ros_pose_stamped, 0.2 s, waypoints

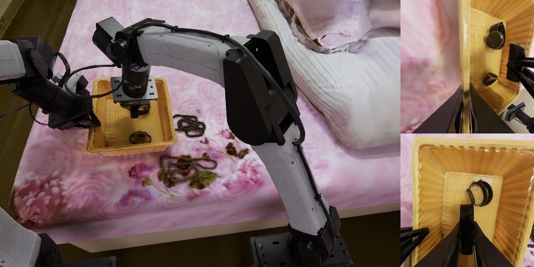R 391 108 93, 28 20 -94, 18 -97 -15, 22. L 346 206 79, 18 -39 -90, 7 -91 40, 11. Camera -69 21 561, 59 -14 -79, -14 -99 7
right_pose: {position: {x: 0.3911, y: 0.1081, z: 0.0928}, orientation: {x: -0.982, y: -0.080, z: -0.147, w: 0.091}}
right_gripper: {position: 0.0216}
left_pose: {position: {x: 0.3463, y: 0.2062, z: 0.0791}, orientation: {x: 0.974, y: 0.052, z: 0.083, w: 0.202}}
left_gripper: {position: 0.0112}

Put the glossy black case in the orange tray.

right_pose: {position: {x: 0.3840, y: 0.1293, z: 0.0578}, orientation: {x: -0.982, y: -0.116, z: -0.124, w: 0.087}}
right_gripper: {position: 0.0180}
left_pose: {position: {x: 0.3462, y: 0.2061, z: 0.0795}, orientation: {x: 0.974, y: 0.053, z: 0.081, w: 0.205}}
left_gripper: {position: 0.0073}
